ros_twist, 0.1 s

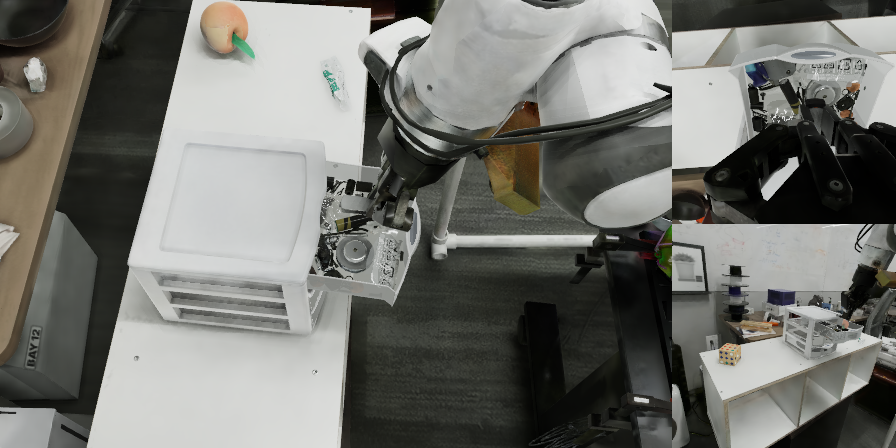R 546 2 200, 25 -2 -97, 8 100 0, 16. Camera 566 360 846, 4 -45 -89, -100 -7 0

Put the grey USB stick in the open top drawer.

twist: {linear: {x: 0.015, y: 0.045, z: -0.130}, angular: {x: 0.00, y: 0.00, z: 0.00}}
gripper: {position: 0.000}
